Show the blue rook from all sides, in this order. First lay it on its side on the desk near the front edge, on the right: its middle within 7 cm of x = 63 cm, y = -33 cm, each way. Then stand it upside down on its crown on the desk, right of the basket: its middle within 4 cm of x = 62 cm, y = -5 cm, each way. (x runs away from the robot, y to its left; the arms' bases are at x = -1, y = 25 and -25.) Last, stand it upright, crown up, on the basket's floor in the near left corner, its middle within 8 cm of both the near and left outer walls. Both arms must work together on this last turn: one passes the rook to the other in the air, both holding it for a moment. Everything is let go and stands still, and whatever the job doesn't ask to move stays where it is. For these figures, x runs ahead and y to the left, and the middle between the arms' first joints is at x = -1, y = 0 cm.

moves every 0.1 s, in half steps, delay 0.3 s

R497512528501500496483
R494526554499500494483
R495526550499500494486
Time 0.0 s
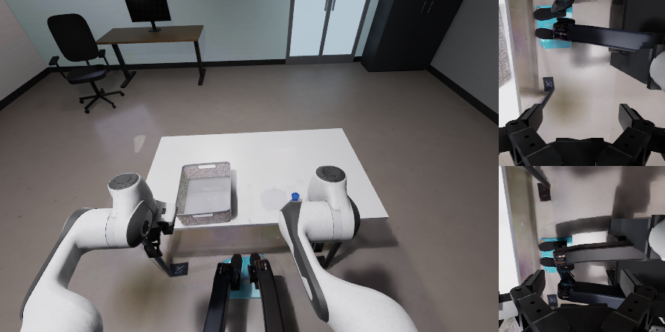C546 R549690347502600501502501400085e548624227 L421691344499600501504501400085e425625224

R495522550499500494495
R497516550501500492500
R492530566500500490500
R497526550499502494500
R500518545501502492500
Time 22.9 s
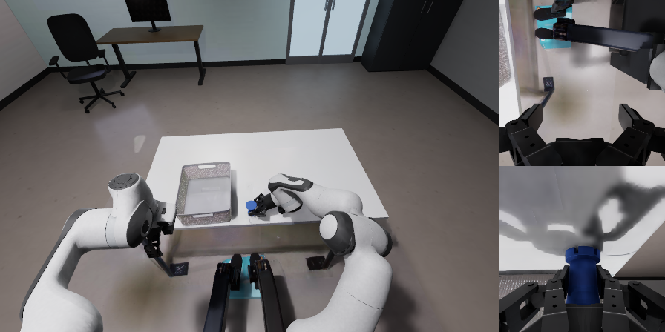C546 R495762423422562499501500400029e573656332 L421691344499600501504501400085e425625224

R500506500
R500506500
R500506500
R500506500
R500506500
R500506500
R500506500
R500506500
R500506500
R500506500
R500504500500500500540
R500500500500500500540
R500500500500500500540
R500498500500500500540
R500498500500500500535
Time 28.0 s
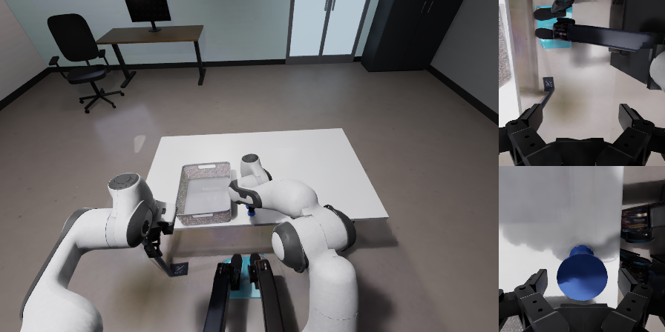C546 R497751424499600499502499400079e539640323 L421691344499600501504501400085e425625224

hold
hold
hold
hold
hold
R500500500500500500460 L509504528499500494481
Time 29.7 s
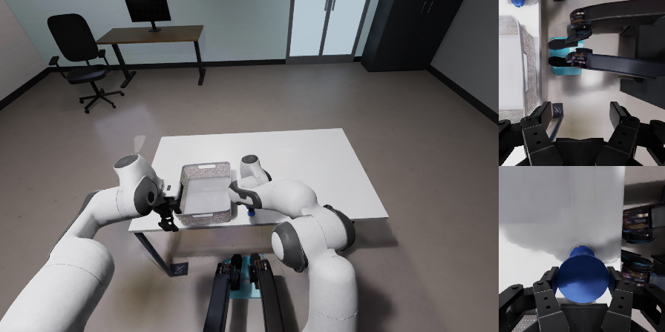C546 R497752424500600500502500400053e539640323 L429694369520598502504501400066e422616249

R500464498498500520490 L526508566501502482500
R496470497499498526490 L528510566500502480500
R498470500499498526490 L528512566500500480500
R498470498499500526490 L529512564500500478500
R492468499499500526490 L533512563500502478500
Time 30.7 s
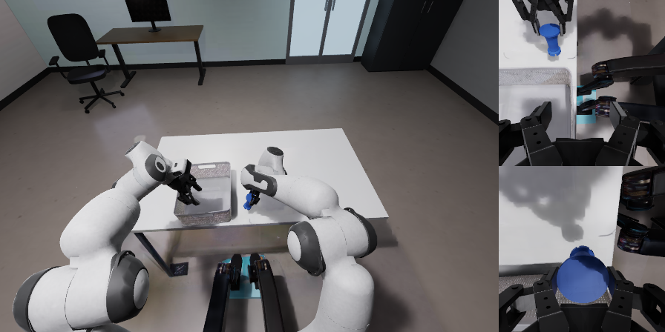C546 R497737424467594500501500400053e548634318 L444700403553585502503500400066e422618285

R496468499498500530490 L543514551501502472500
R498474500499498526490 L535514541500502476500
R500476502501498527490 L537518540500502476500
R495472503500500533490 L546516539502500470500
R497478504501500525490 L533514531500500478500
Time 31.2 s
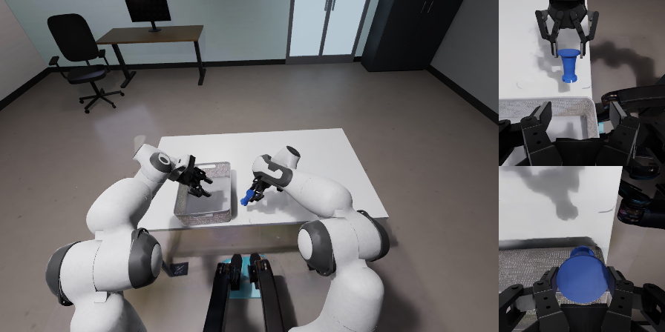C546 R497730424445584499501500400053e554633316 L454705416571570502503500400066e423624301

R504478503501498527490 L532522524500502480500
R493476503501500529490 L535508519500502476500
R499480504500500524490 L531512518502500478500
R505480505499500526490 L516516513502500488500
R493472507500498535490 L511500506501500492500
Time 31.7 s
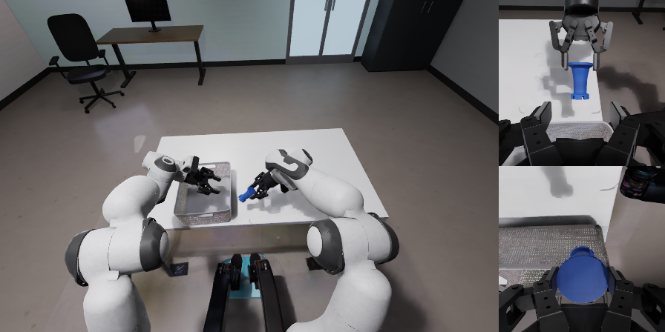C546 R497724425428569499501500400053e560634317 L464709424585553501502499400066e422631311

R500472508500500541490 L513498505500500492500
R509476508500500541490 L514508503500500492500
R503476507503500539490 L513510505500502492500
R500476508501500537490 L511506504501500492500
R500484508500500522490 L507502503
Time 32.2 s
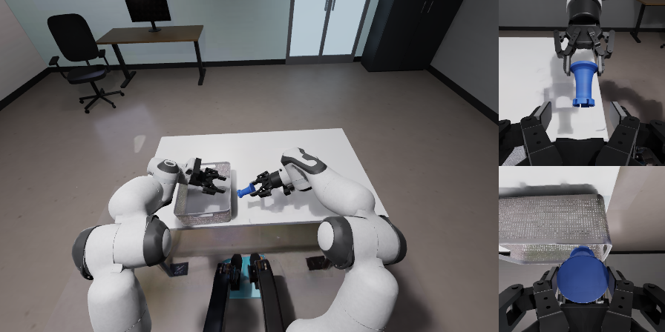C546 R498719425411546498501499400053e567638319 L469711426590544502502499400066e422634315

R503486507500500520490 L508506501501500494500
R501484506502500523490 L512506502499500494500
R501490504503500519490 L514508503500500492500
R505498505501500506490 L514508503501502492500
R499490504 L508502501501502494500
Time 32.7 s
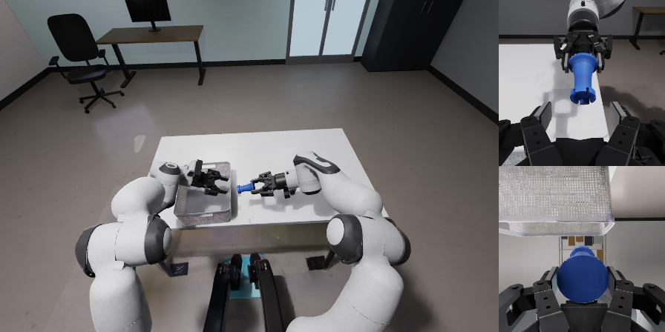C546 R498715426403523498502499400053e574644322 L471712426592539502502500400066e422636317

R497488504
R502496502
hold
hold
hold
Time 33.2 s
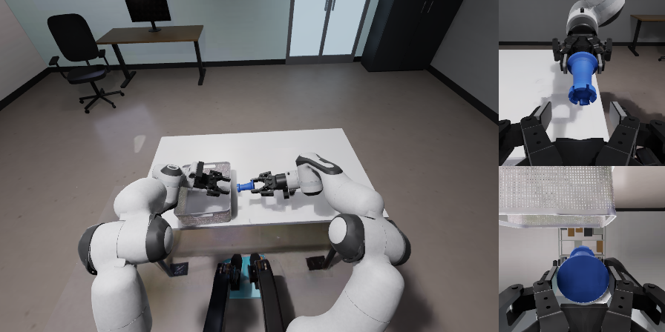C546 R498715427402518498502499400053e576646323 L473714426594535501502500400066e421637319

hold
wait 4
L518506499
L535510500
L532510502
L524508502
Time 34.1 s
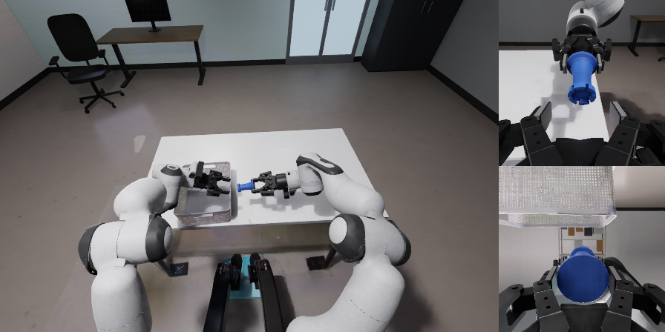C546 R498715427402518498502500400053e576647323 L474713426594534501501500400066e421637319

L516506501
L520508500
L522510500
L516506501
L512506500
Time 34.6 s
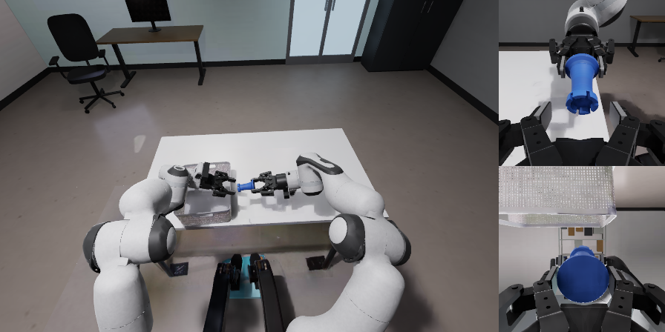C546 R498715427402518498502500400053e576647323 L481715427594534501501500400066e423638320

L512506500
L514506501
L510504500
L504502501
hold
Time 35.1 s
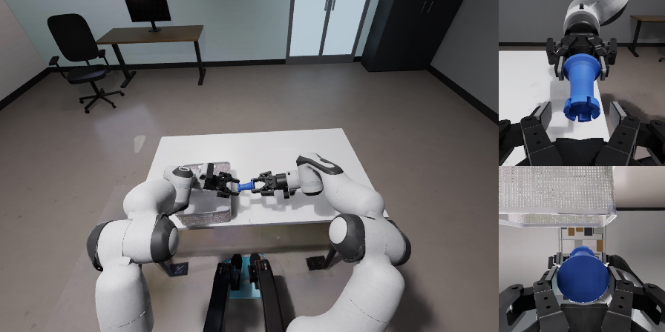C546 R498715427402518498502500400053e576647323 L485717427594534501501500400066e425638320

hold
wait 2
L502502500500498500460
L502500500500498500460
L500500498500500500460
L498498498500500500460
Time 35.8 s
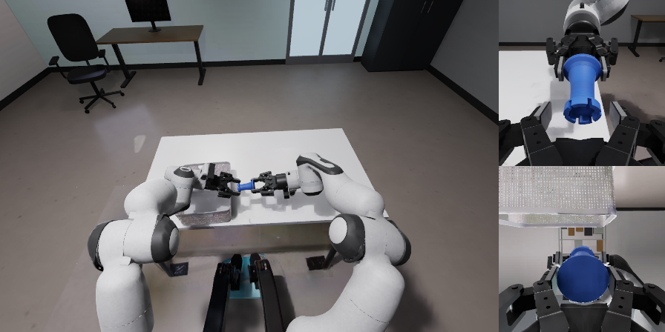C546 R498715427402518498502500400053e576647323 L485717427594534501501500400064e425639320

L498498500500500500460
L500500500500500500461
L500500500500500500461
L500500500500500500461
hold
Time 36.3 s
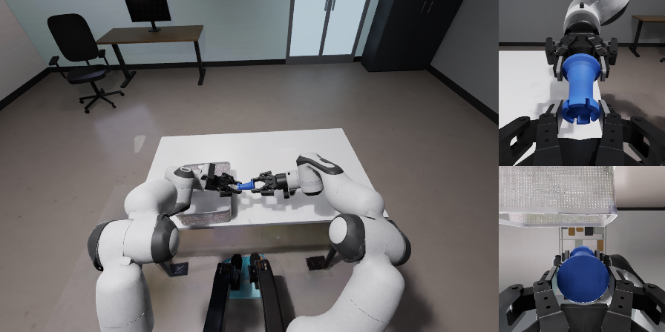C546 R499714427402518499501500400053e576647323 L486717427594534502502500400039e425638320

hold
R500500498500500500531
R500500498500500500531
R500500498500500500531
R501500504502502500525
R522496504502502500516 L482498501497498507490
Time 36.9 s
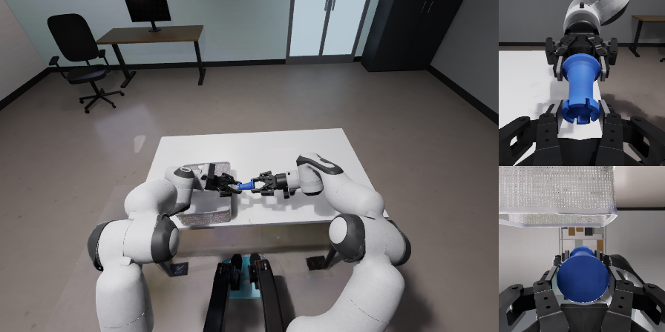C546 R498715427402517498502500400057e576647323 L486717427594534502502500400039e425638320

R540492503500502500508 L463496503493494517490
R563486502 L445492502487490526490
R569484501 L445492498484490530490
R569484503 L446496496484490534490
R569484503 L443496498484488534490
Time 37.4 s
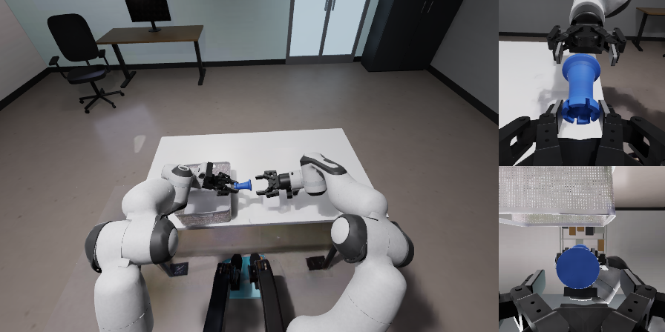C546 R504714427402517499501500400085e578646322 L480717428591542503505496400039e425637318

R559486501 L442494497486488532490
R551488501 L440496495486488532490
R524494502 L440500493484488534490
R506498503 L440498495484488534490
R493502503 L442498495484488532490
